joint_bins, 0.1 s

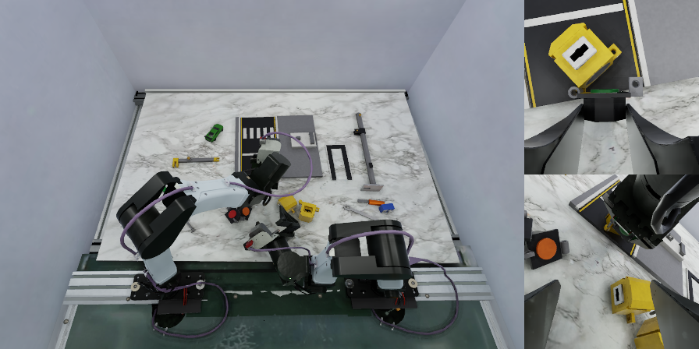R joints 87 113 26 82 65 -32, 180 12 79, 93 37 -3, 32 -75 58, 85. L joints -51 101 57 -1 -31 -30, 332 21 57, 78 -12 -62, -14 -99 1, 38. Camera -108 40 840, 49 -1 -87, -1 -100 0

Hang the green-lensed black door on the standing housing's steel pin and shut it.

128 128 128 128 128 128 254 128 128 128 128 128 128 0
